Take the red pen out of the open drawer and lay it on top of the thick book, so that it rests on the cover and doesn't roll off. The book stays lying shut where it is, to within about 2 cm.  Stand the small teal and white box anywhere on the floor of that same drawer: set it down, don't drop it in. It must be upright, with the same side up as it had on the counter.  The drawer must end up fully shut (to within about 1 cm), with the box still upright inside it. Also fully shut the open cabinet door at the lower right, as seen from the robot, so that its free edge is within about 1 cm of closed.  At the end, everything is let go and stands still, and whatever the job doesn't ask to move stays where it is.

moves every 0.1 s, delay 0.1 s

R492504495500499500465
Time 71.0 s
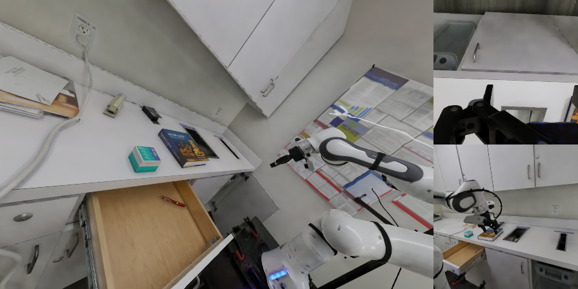C517 R621535419479596519435501424088e697460304

R484508490500499500465
R467517479501497499467
R452524472501496500477
R439533465502495500487
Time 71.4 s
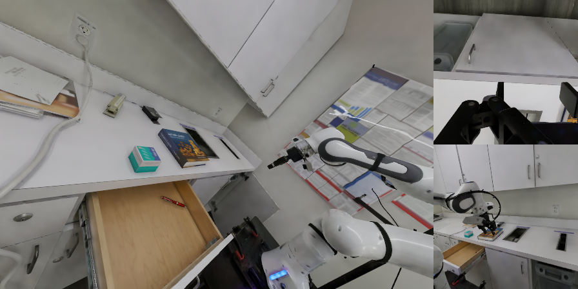C517 R617538416479596518437501422061e697460305

R434538461502494500500
R432542460502492499500
R431544460502491499500
R431545461502491499500
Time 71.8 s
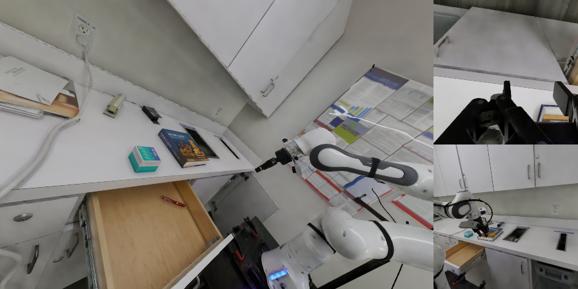C517 R598549404479596519444504417053e695456311

R431547462501491498500
R431549462501490498500
R430550463501490498500
R428551464501490498500
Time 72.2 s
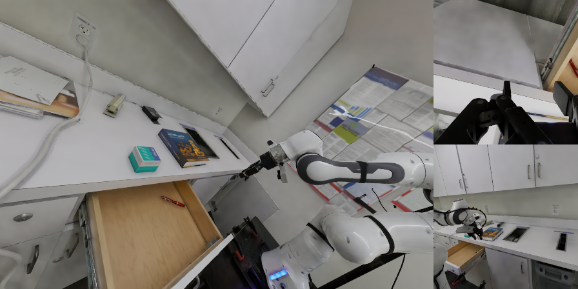C517 R580562391479596519454508412053e683449322

R426552465500490498500
R425555467500490498500
R425557468500490498500
R429558472500491498500
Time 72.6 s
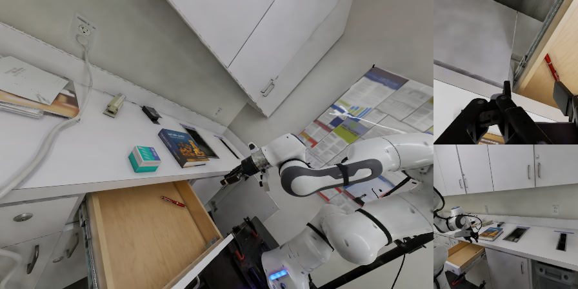C517 R561576379479596519465511407053e660444334

R433558476499492499500
R441555482499494500500
R447552487498496500500
R456546492498497501500
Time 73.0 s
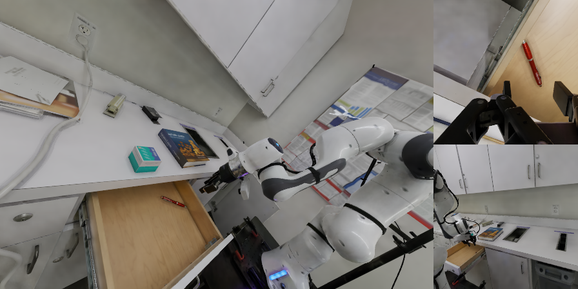C517 R546591371480596519474513404053e637448347

R463540495
R472530498
R479522499500499501500
R484512500
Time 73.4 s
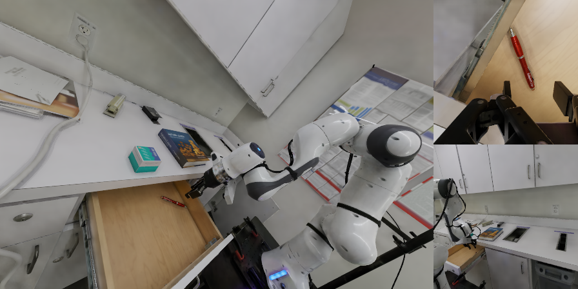C517 R537603369481597517476512404053e623455356

R488505501
R491500501
R494498501
R495498501
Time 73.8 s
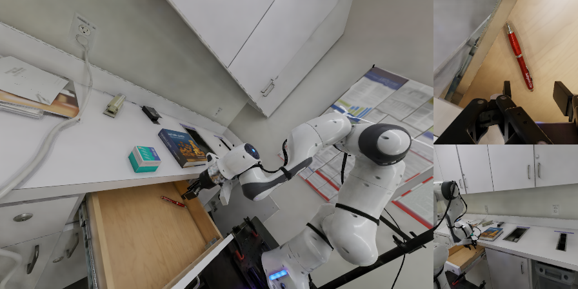C517 R535606369481597517477512403053e620457357

R495498501
R496498501
R497499500
hold
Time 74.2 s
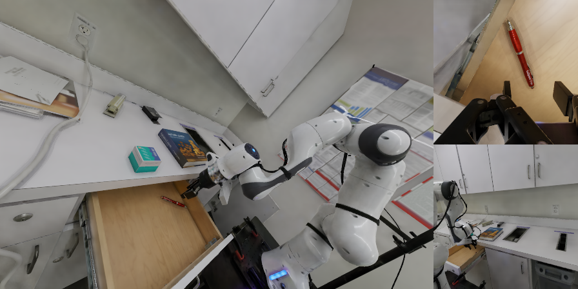C517 R534605369480596517477512404053e620458357

hold
hold
hold
R498510501500500500481
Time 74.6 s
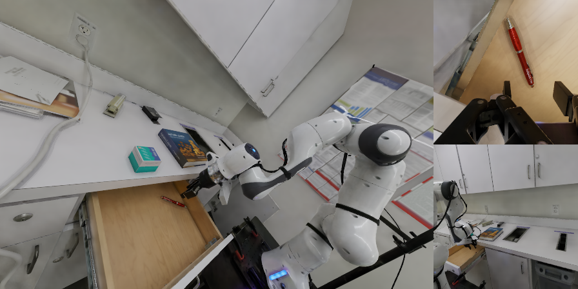C517 R534605369480596517477512404053e619458357

R496519503500500500481
R493532504500500500484
R491543505499500500494
R489545505
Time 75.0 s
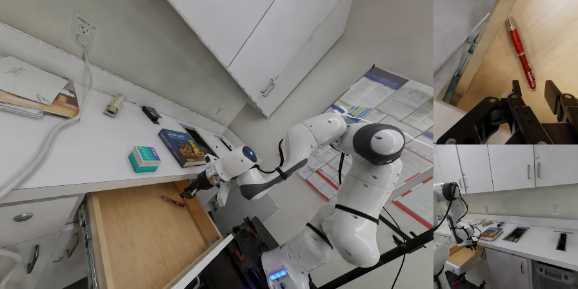C517 R534610370479596518477513404034e616460357

R488544506
R488535505
R488528505
R490519503
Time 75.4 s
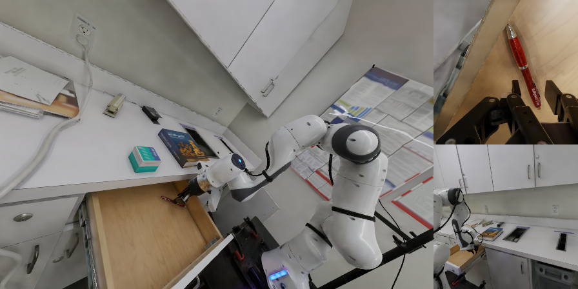C517 R532622372480596517477512403034e606468359

R491513503
R493508502
R495505502
R496503501
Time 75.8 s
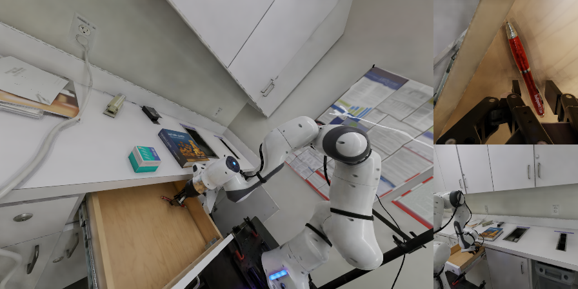C517 R531626372480596517477512403034e602472359

R497502501
R497501500
R498501500
hold
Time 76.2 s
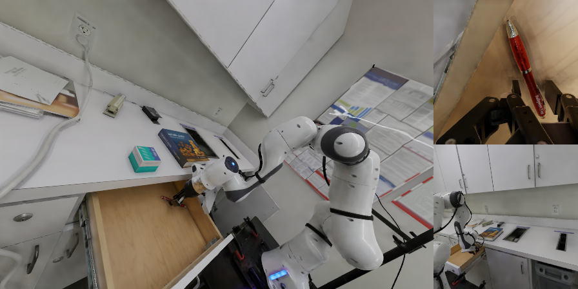C517 R530627373480596517477512403034e602473359

hold
hold
hold
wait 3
R500500500500500500465
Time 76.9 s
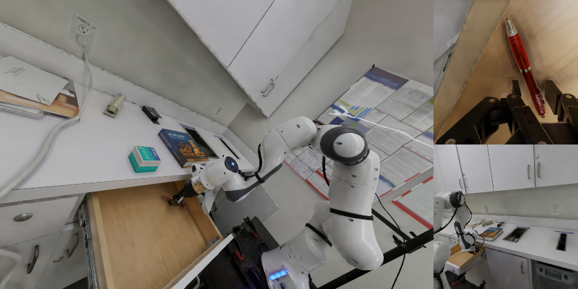C517 R530627373479596517477512404034e601473359

R500500500500500500465
R500500500500500500468
R500500500500500500478
R500500500500500500488
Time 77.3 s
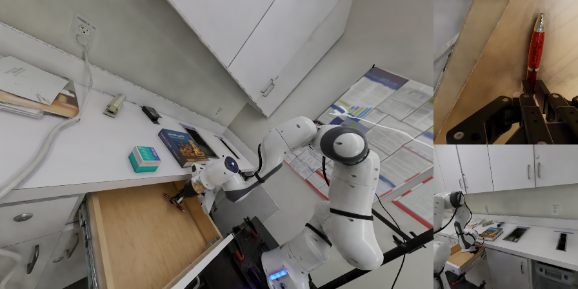C517 R530627373479596517477512403012e601473359

R500500500500500500488
R500500500500500500488
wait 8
R504491497
R508482493
R516462487
R525442481
R533421478
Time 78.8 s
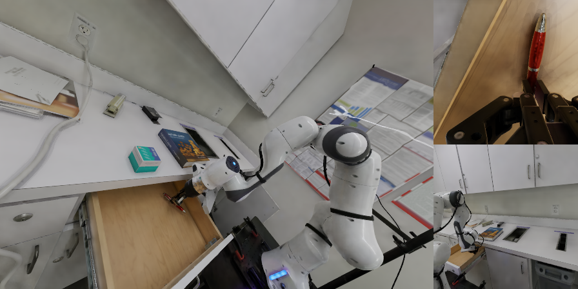C517 R529625370478596516476511403012e604471358

R542408481502500498490
R547401489504499497490
R550399495505499496490
R545402509505498495490
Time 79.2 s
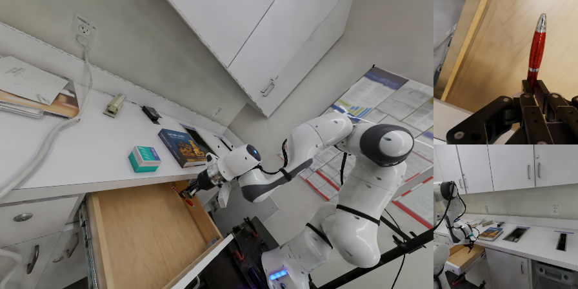C517 R532601363475596513474507404012e621456353

R538405519505498495490
R523416536504497495490
R508427547503497496490
R492448558502497496490
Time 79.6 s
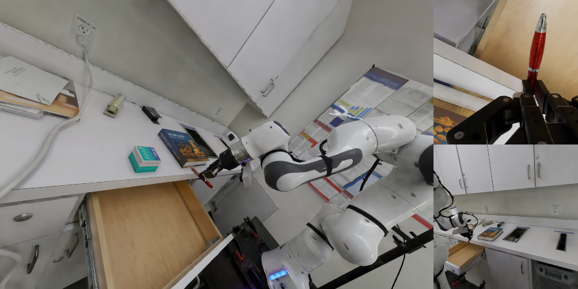C517 R535573369476596517474510404012e643446341

R477464566500498495490
R466484570498498495490
R457497571497497495490
R453511566496497495490
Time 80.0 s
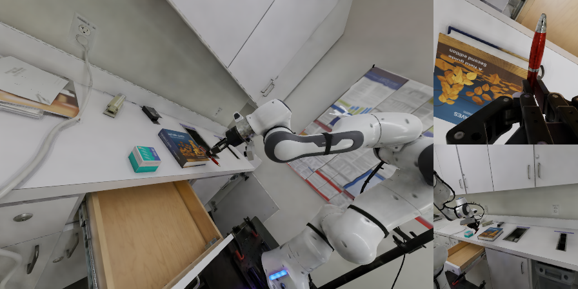C517 R529559389476595521473514405012e644446343

R452519562496497495490
R456524553497497495490
R460526547497496495490
R469526537498496496490
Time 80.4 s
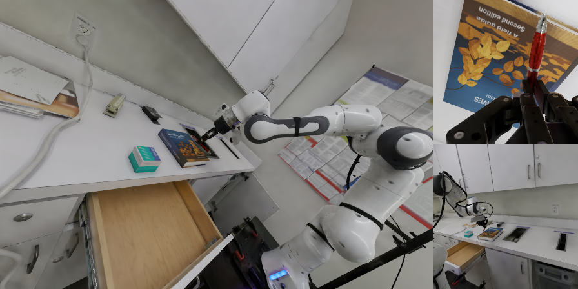C517 R516562408476595520473513405012e631452355

R476525529498496496490
R484521520498496496490
R490517513498496496490
R496510506499497496490
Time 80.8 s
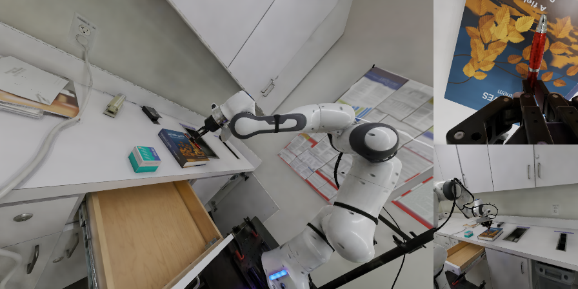C517 R508569417477596519473512404012e621458362

R501505502499497497490
R503501500499497497490
R505499499499497497490
R505499498499497497490
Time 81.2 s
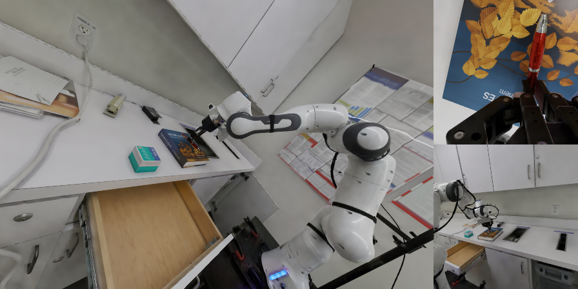C517 R506571419477596519474512404012e619460364

R506500498499497497490
R505500498499497497490
R504500498499498498490
R502499498
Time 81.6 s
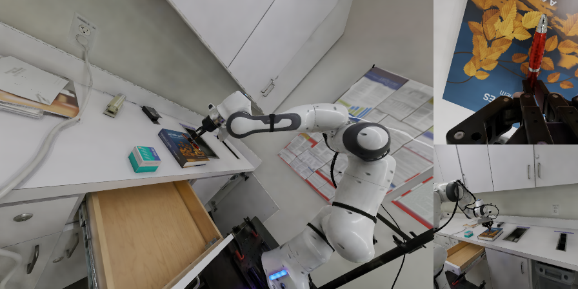C517 R507571419479596518476513404012e619460364

R501499498
R501499498
R500499498
hold
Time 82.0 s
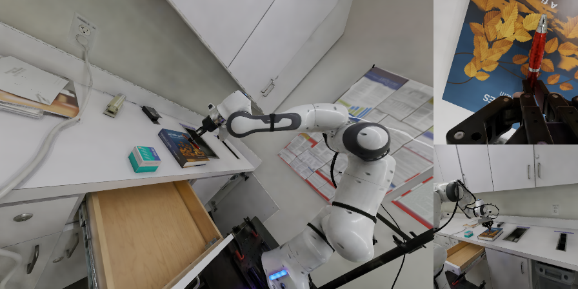C517 R507571419479596518477513404012e619460364

hold
hold
hold
hold
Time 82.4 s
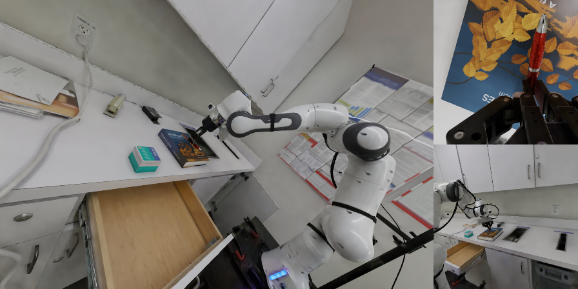C517 R507571419479596517477512404012e619460364

hold
R501506500
R501513500
R501516500
R501519500
R499518501
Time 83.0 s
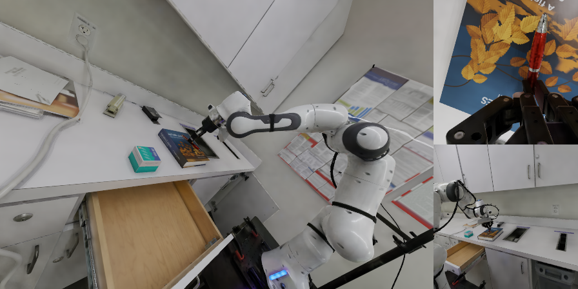C517 R508573418480597517477512404012e619460365

R498516502
R497512503
R496510503
R496508503
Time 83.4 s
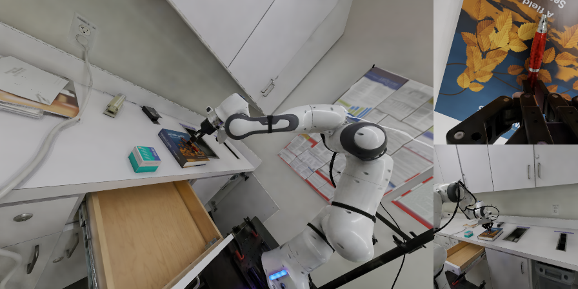C517 R508575417481597516477511403012e618461365

R496507504
R496507504
R496507504
R497507503
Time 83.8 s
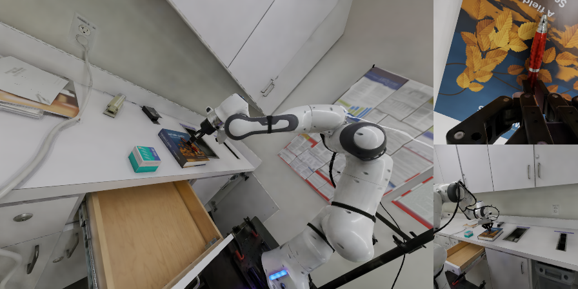C517 R508576418480597516477511403012e618461365

R498505502
R499502501
hold
hold
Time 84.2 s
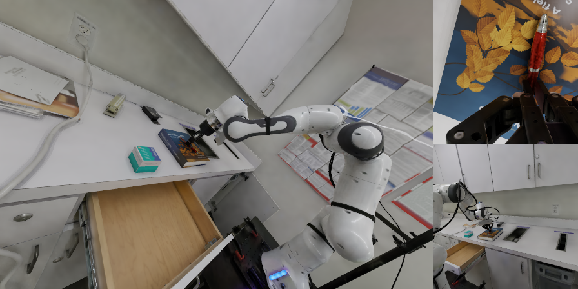C517 R507577418479596517477512403012e618462366

hold
hold
hold
hold
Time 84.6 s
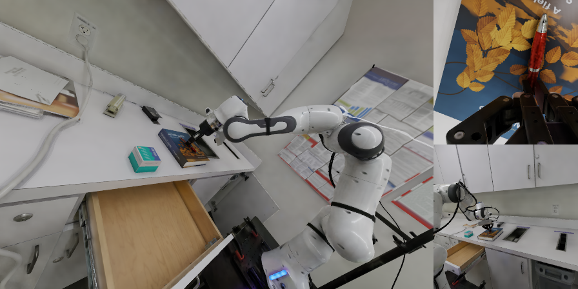C517 R507577419479596517477512403012e617462366

hold
hold
R500500500500500500540
R501500500500500499540
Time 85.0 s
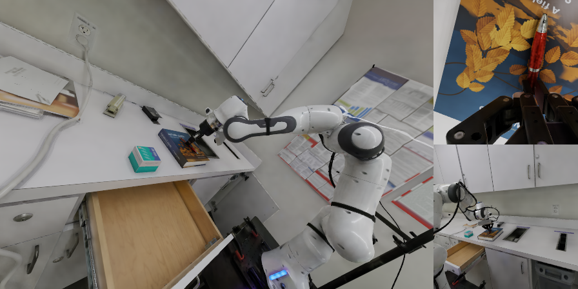C517 R507577418479596517476512404012e617462366

R502491498500500499540
R504482497500500500540
R503473488499502499540
R502464479498504498540
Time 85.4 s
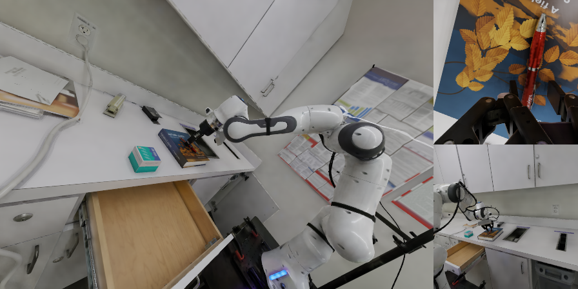C517 R507576418479596518476512404045e618462365

R497463459496507496539
R490464442494510495529
R481470427491515494520
R475476420490518493511
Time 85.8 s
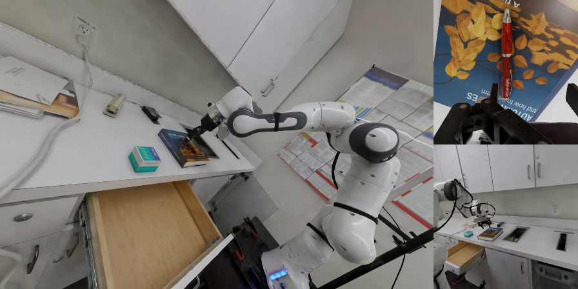C517 R505568408482597517470511405082e619459360

R471483418488520492500
R469488419488521492500
R467495425488520492500
R466500431488519492500
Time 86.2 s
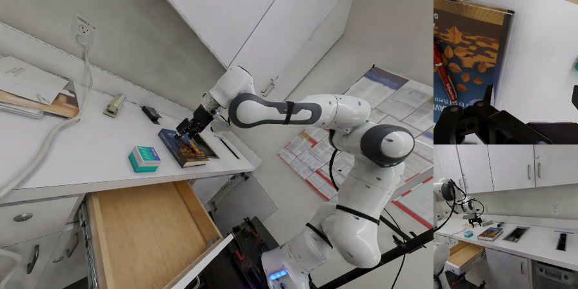C517 R497562383490599512452506412088e615460353

R467503439489516493500
R469505446490513494500
R474505455491510495500
R478505461492508496500
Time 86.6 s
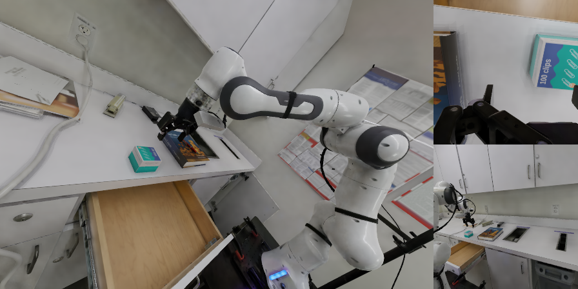C517 R489563365496600507439503421088e607465350

R484505471493505496500
R488505477494504497500
R493502485494502497500
R496499490495502497500
